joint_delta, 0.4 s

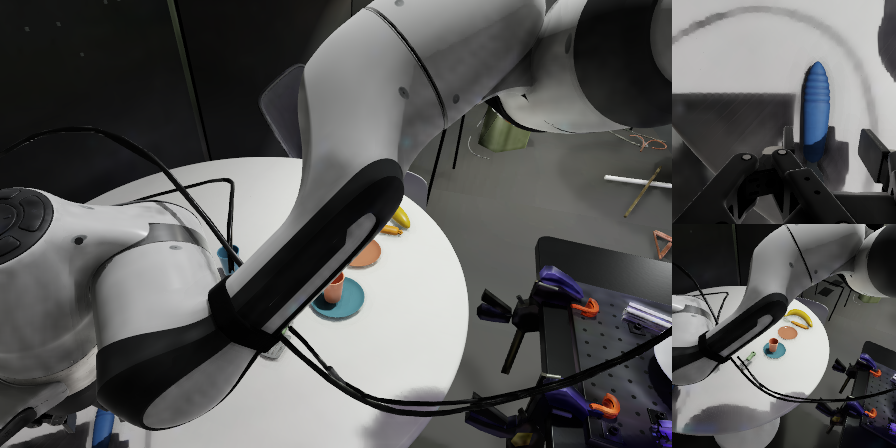R joints 8 65 28 -64 -45 132 -79, 747 327 54, 26 -6 -96, -78 -60 -17, 53. Camera 390 455 533, 27 -75 -60, -94 -33 0

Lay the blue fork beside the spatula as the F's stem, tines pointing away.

R505535492522495532491499
